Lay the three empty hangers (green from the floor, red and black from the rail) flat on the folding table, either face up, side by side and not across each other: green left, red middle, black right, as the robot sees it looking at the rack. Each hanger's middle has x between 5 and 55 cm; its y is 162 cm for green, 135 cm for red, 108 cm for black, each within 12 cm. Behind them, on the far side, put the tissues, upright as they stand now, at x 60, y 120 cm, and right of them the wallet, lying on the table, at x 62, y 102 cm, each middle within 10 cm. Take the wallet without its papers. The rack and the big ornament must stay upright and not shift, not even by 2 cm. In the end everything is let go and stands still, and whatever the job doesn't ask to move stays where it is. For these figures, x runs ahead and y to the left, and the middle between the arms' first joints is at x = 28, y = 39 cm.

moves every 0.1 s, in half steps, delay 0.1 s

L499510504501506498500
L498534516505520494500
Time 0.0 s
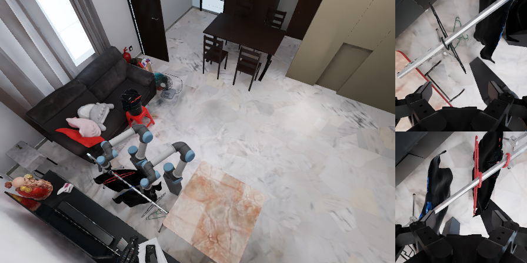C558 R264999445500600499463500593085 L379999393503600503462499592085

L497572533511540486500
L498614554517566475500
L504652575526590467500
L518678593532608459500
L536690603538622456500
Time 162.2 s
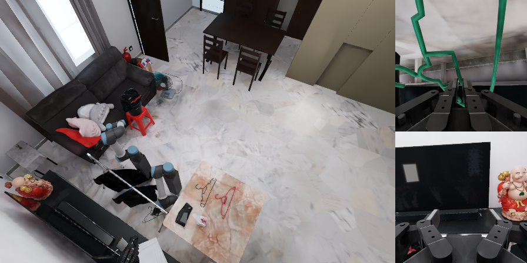C558 R199999523453506412412505547072 L341999367417533455546496411007

L486422540489508530493
L492458529495506516493
L495480519498504509493
L496492512
L498498509
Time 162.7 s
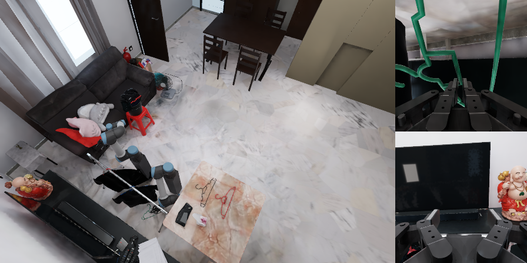C558 R199999523453506412412505547072 L339999372411517457543498410007

L498500506
L498502506
L499502504
hold
hold
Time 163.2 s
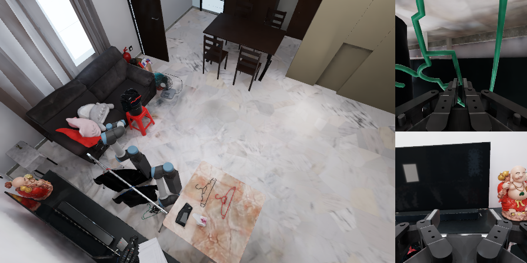C558 R199999523453506412412505547072 L339999373411516458543499410007

hold
L501498498
L507492501502500507493
L514482501506500515493
L526468503512502527493
L539454506516504538493
L552440508518508548493
L568426514522510556493
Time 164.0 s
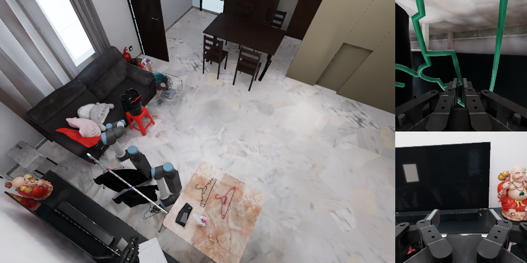C558 R199999523453506412412505547072 L341999374409509459542507409006

L583414521521514563493
L598404527522516569493
L612398539521520573493
L625394549518522573493
L636392560515526574493
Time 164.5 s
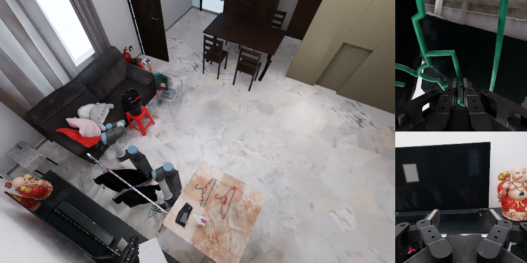C558 R199999523453506412412505547072 L354999377408483465529529409006

L645396572512528571493
L647402582508532567493
L648410590503532564493
L642420595499532558493
L633432596497532552493
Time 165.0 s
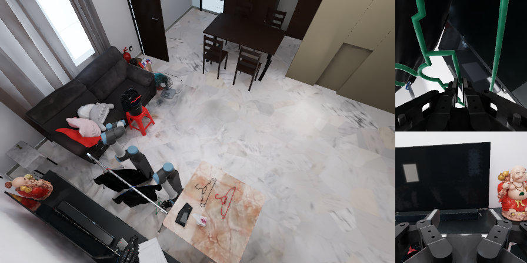C558 R199999523453506412412505547072 L375999387416452476503541409006

L620444593493530543493
L605456586493526535493
L584466575493522528493
L560478556495516519493
L540486537496510512493
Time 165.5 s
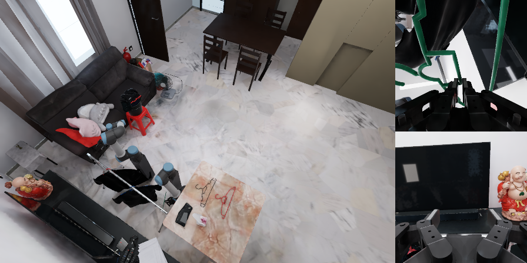C558 R199999523453506412412505547072 L392999400426434489481537409006

L522494520498506506493
L513498510
L506500505
hold
hold
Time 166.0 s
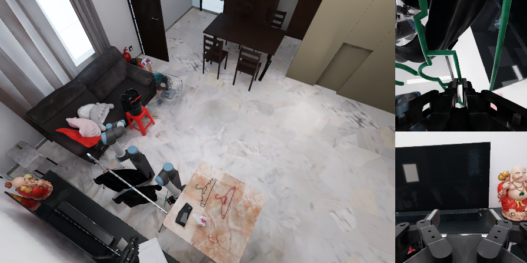C558 R199999523453506412412505547072 L395999404428431492477535409006

hold
L501500498
L507502495504500501494
L514504488510500500494
L525506482516500502494
L537510476523500503494
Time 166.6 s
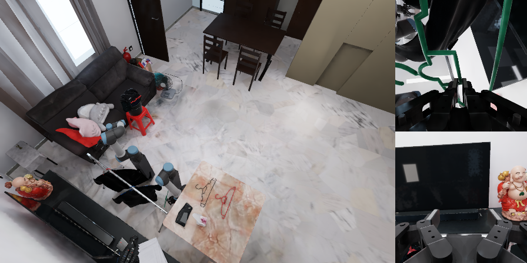C558 R199999523453506412412505547072 L396999404428431491476536410006

L551512469530498504494
L564516464536498506494
L578518460543498507494
L591520457548498510494
L603522457554496515494
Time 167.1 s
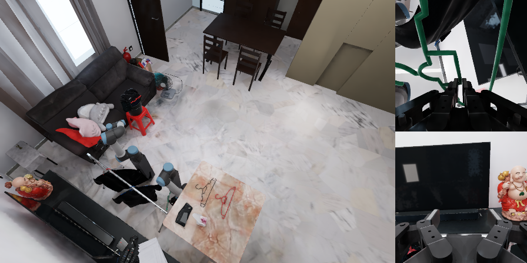C558 R199999523453506412412505547072 L404999399430432480476550417006

L618524458558496521494
L630528463561496526494
L642530470562494532494
L654532477564494538494
L664532487565494544494
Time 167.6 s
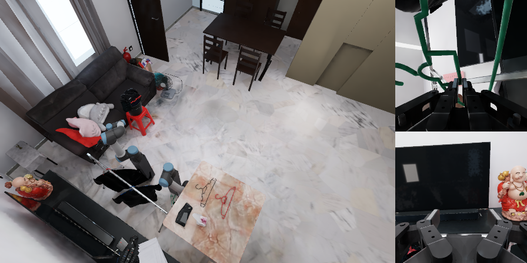C558 R199999523453506412412505547072 L422999393438434458471569434006

L671534498563494550494
L679534510562492557494
L682536522558492562494
L685536538554490566494
L685536550549490573494
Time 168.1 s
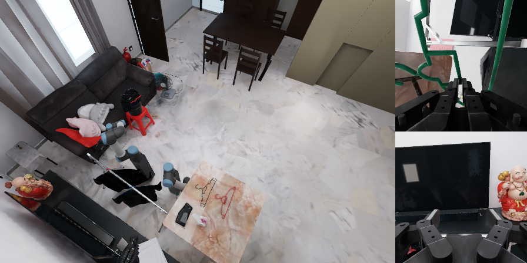C558 R199999523453506412412505547072 L447999393456438435453577457006

L684536565544490576494
L680536580539488580494
L674536590532488582494
L665536601525488581494
L655536611519486582494
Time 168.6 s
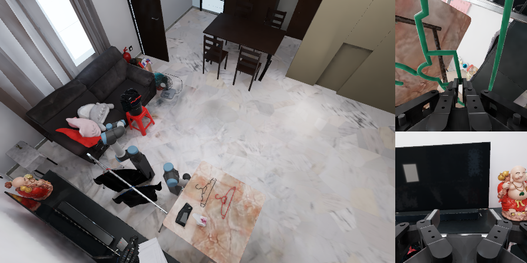C558 R199999523453506412412505547072 L475999402484443420427562471006

L644534618513486580494
L633534622507486577494
L621532625503486574494
L608530625499486571494
L595528622496486566494
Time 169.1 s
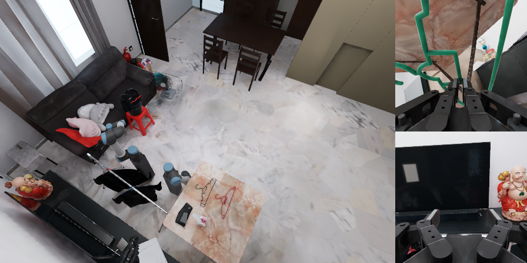C558 R199999523453506412412505547072 L496999420512448416410530468006

L583526615494488559494
L569522606492488552494
L558520595491490547494
L546516580492490539494
L536514564493492531494
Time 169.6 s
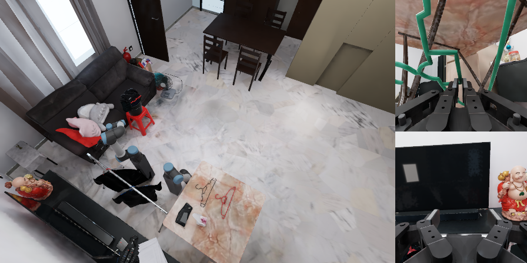C558 R199999523453506412412505547072 L508999436532452419407501462006

L525510546494494521494
L516506531497496513494
L509504517497498507494
L505502509
L503502502
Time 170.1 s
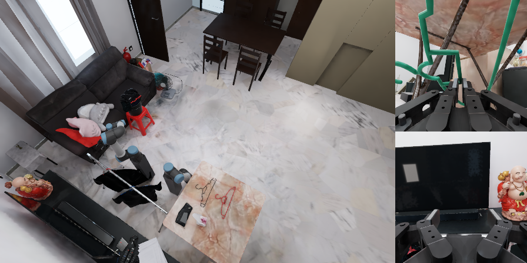C558 R199999523453506412412505547072 L512999443540454421409490460006

hold
L508500509498498503494
L528496532493496509494
L556492571484490523494
L590488618473484534494
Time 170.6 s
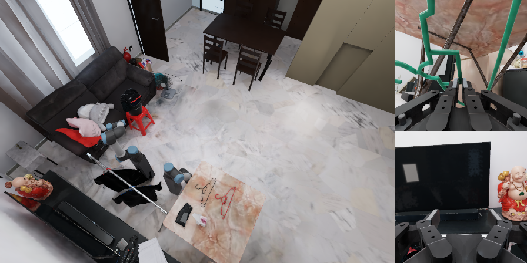C558 R199999523453506412412505547072 L513999445541453422409487459006

L617484665461480548494
L634484707449476561494
L639484736440474572494
L607488690451478558494
L596488697446478562494
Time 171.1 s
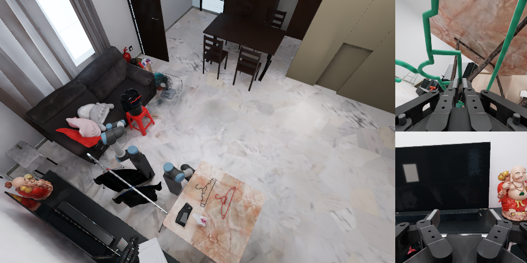C558 R199999523453506412412505547072 L529999469561452438421456457006

L582488699440478562494
L569486706431478568494
L553482703424480570494
L530478683422482568494
L513472654424484563494
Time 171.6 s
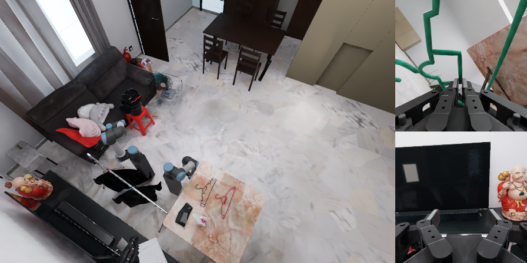C558 R199999523453506412412505547072 L542999499583460461447421470006

L496470620431488555494
L489468588442490543494
L487472558457494532494
L490480535474496520494
L494486521486498512494
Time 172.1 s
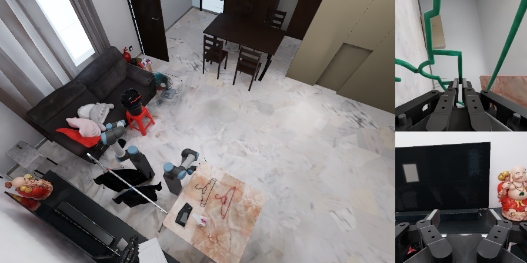C558 R199999523453506412412505547072 L542999516594473478472404497006

L498490512493498505494
L499492507
L501494506
L502496504
L502496504
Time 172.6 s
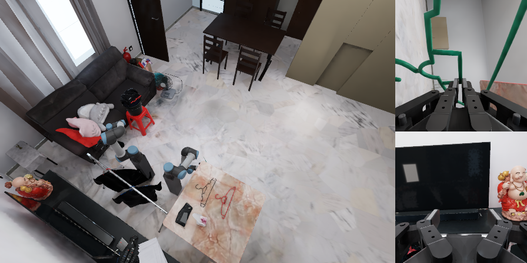C558 R199999523453506412412505547072 L541999518595476480476403502006

hold
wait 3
L504500498502502501494
L514498496506506502494
L529492492513514506494
L547486489522522507494
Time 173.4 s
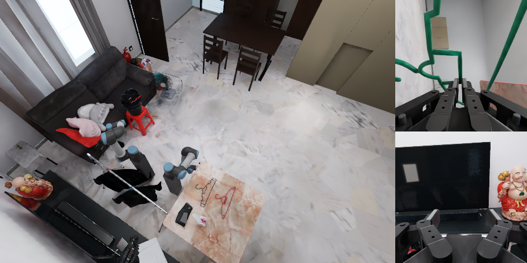C558 R199999523453506412412505547072 L542999518595476480476403501006

L568478485532530511494
L586470479543540514494
L602462474553548517494
L613452467563556517494
L622442462572562519494
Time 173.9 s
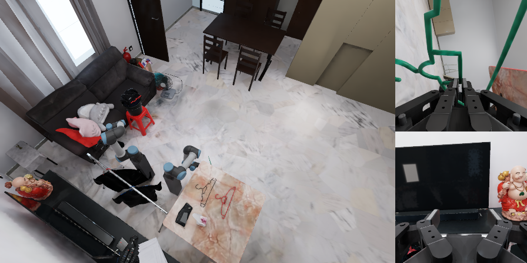C558 R199999523453506412412505547072 L552999516591487461480403487006

L627430456580568518494
L628418449587572516494
L626404445593578515494
L621388441598580512494
L617370440601584509494
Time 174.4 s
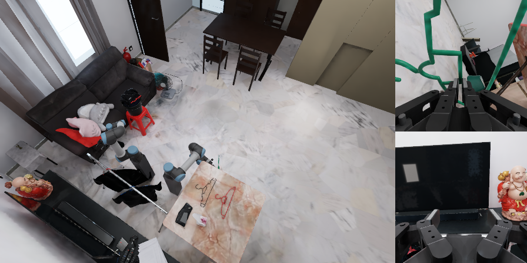C558 R199999523453506412412505547072 L571999510572517433479413455006

L611352441605586507494
L603334442606586505494
L595314442606586502494
L583296444605584500494
L575278445604582498494
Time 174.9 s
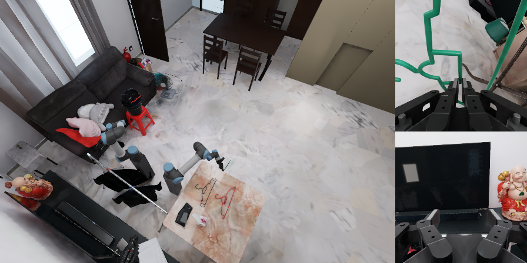C558 R199999523453506412412505547072 L588999502539559429455445430006

L564264446602580497494
L544314458577560497494
L535308459575556496494
L527300460571554495494
L522282456573554495494
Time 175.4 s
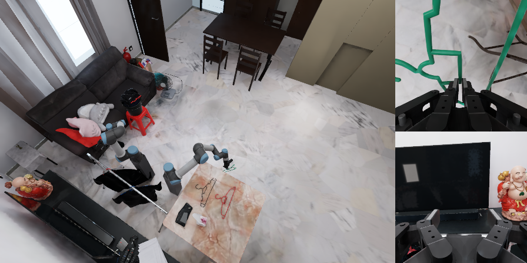C558 R199999523453506412412505547072 L597999495517587454428479434006

L516268454575554493494
L508266455572552493494
L501276457566546494494
L496296461561540495494
L492322465551534494494
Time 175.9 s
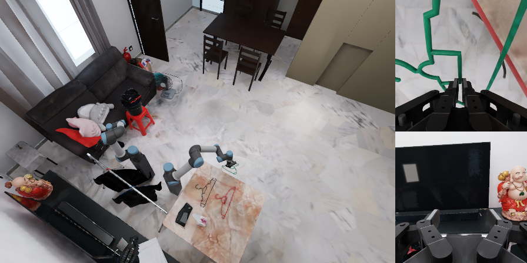C558 R199999523453506412412505547072 L600999489512598485412504452006

L490356471541526497494
L490396477530518498494
L491434485518512499494
L495462491510506500494
L497482495506504499494
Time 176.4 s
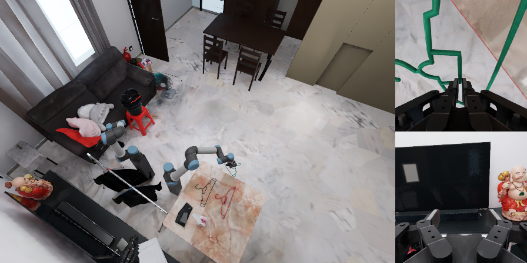C558 R199999523453506412412505547072 L599999485514599503407514466006

L498492496
L498496496
hold
hold
L503500493
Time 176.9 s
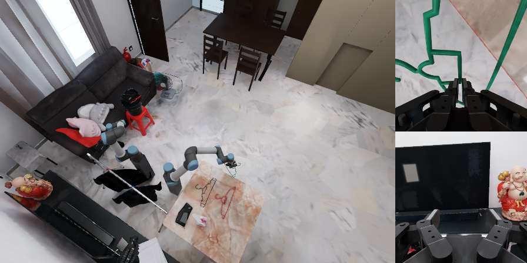C558 R199999523453506412412505547072 L599999485514599504407514467006

L520504478503506502494
L546508452509516505494
L573516418515526504494
L599524379521536506494
L620532337528546507494
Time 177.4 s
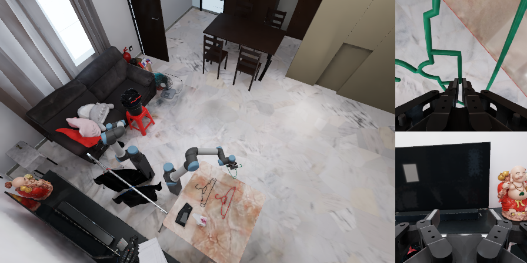C558 R199999523453506412412505547072 L603999480513599507405515473006

L629540296532554508494
L602536331525544507494
L600542301528548507494
L593548272532552505494
L570540313526542506494
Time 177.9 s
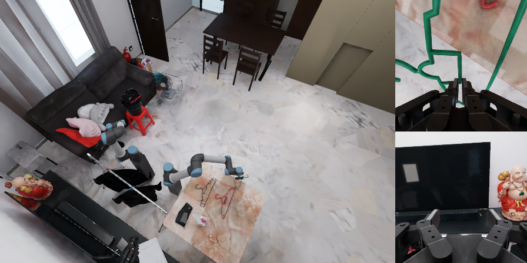C558 R199999523453506412412505547072 L620999454514597518401514499006

L563546277530548504494
L550550248533552503494
L535544295526542503494
L522548267529546502494
L508552253532548502494
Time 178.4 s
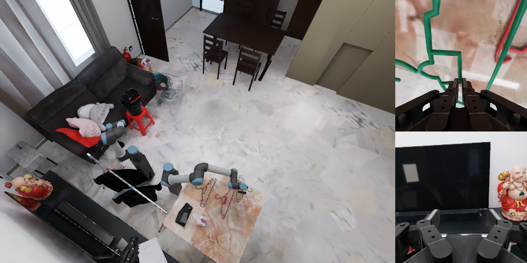C558 R199999523453506412412505547072 L630999420518594529404511526006

L501544304524538502494
L488546291526540500494
L474546295526538500494
L465546298526538500494
L461542318524534499494
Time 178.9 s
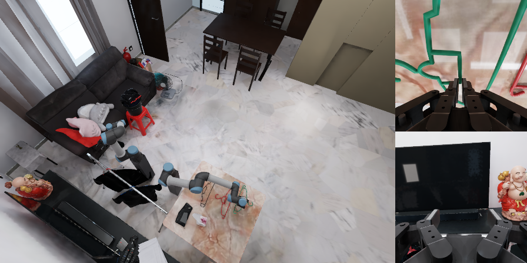C558 R199999523453506412412505547072 L630999388526589537412506547006

L466536360518526499494
L474528408513518500494
L483522448507510501494
L490518474504506501494
L496516489
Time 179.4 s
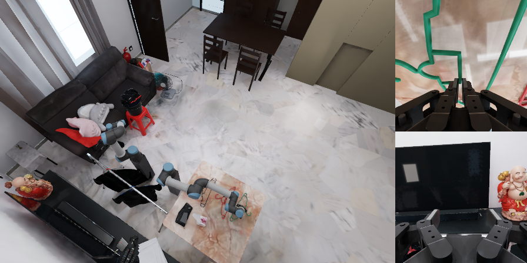C558 R199999523453506412412505547072 L626999368532585541419502558006

L498516496
L498514499
L499514502
L499510502
L500506503
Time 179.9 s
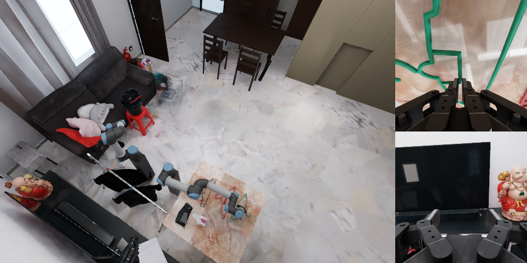C558 R199999523453506412412505547072 L625999367532585541419501559006

L500504503
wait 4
L502500501
L502500501
L500502500
L500504500
L500506500
L500508500
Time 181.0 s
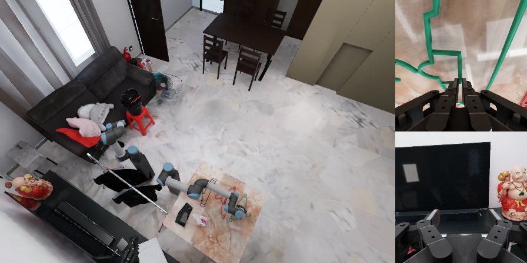C558 R199999523453506412412505547072 L625999367532585542419501559006

L500508500
L500508500
L500510500
L500512500
L500514500
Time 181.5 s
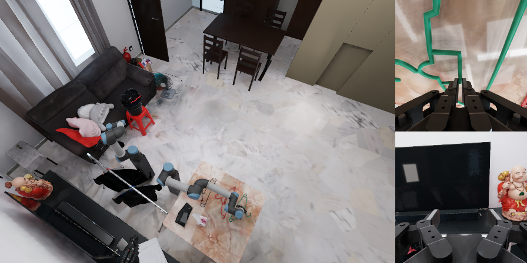C558 R199999523453506412412505547072 L625999367532585541419501559006

L500514500
L500512500
L500512500
L500510500
L500510500
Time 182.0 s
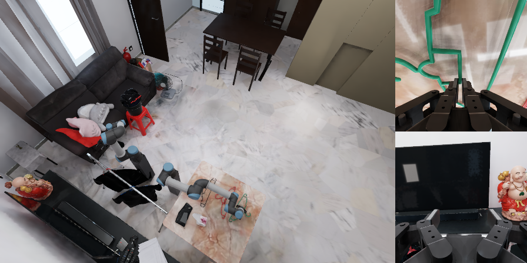C558 R199999523453506412412505547072 L625999367532585541419501559006

L500512500
L500514500
L500514500
L500514500
L500510500
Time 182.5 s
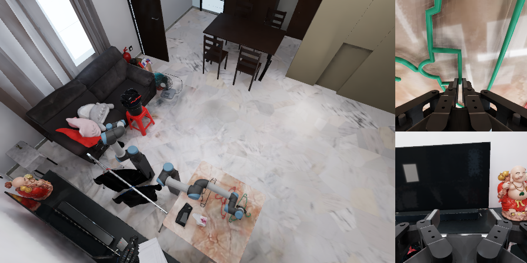C558 R199999523453506412412505547072 L625999367532585541419501559006

L500510500
L500508500
L500510500
L500510500
L499512502
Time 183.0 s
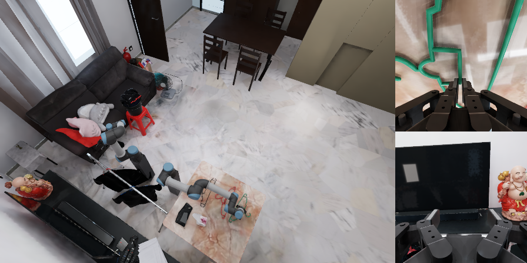C558 R199999523453506412412505547072 L625999367532585541419501559006

L497512500
L497512500
L500500500
hold
L500498500
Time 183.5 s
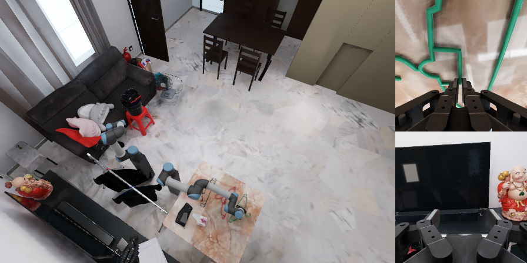C558 R199999523453506412412505547072 L625999367532585541419502559006

hold
L500500500500500500524
L500500500500500500524
L500500500500500500524
L500500500500500500524
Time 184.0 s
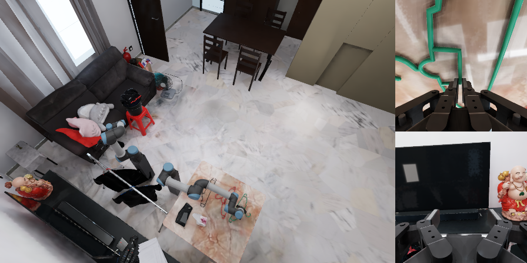C558 R199999523453506412412505547072 L625999367532585541419501559010

L500496500500500500515
L500492500
L500474500
L500458500
L500430500
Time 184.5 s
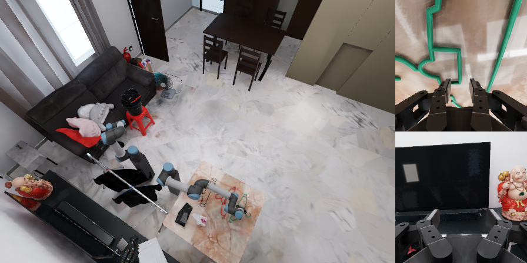C558 R199999523453506412412505547072 L625999367531585542419501559029

L501406498
L501394498
L501390498
L501412498
L501434498
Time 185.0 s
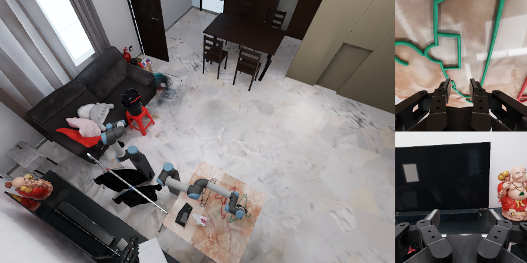C558 R199999523453506412412505547072 L625999367531585542419501559029

L501454498
L501468498
L501476498
L503480500
L503482500
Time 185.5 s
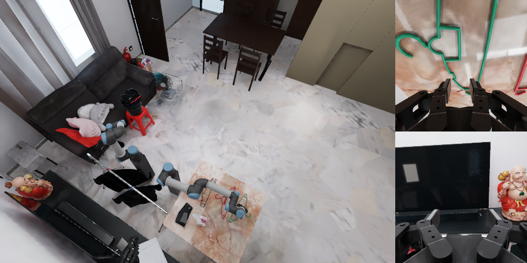C558 R199999523453506412412505547072 L625999367531585542419501559029

L501488498
L501492498
hold
hold
L500504500
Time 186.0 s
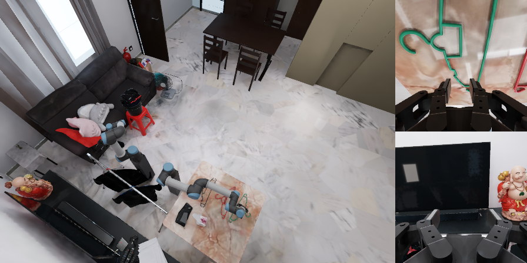C558 R199999523453506412412505547072 L625999367532585541419502559029

L500506500
L500508500
L499508502
L499508502
L499510502
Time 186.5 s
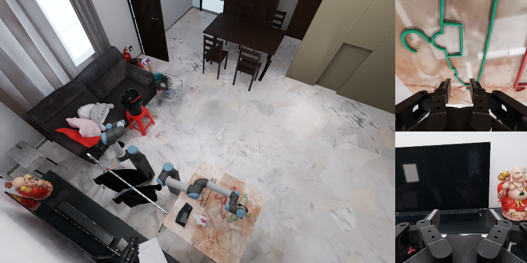C558 R199999523453506412412505547072 L626999367532585541419502559029

L499508502
L500506500
hold
hold
hold
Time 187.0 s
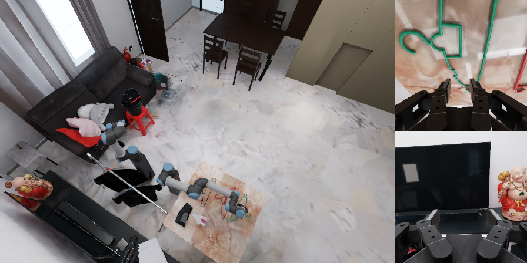C558 R199999523453506412412505547072 L625999367532585541419502559029

hold
hold
hold
hold
hold
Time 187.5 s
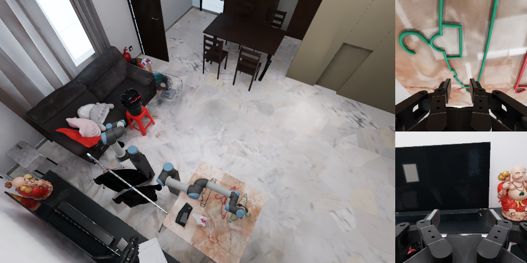C558 R199999523453506412412505547072 L626999367532585541419501559029

hold
hold
hold
hold
hold
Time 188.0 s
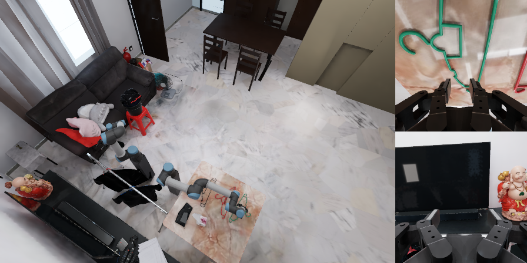C558 R199999523453506412412505547072 L626999367532585541419501559029

hold
hold
hold
hold
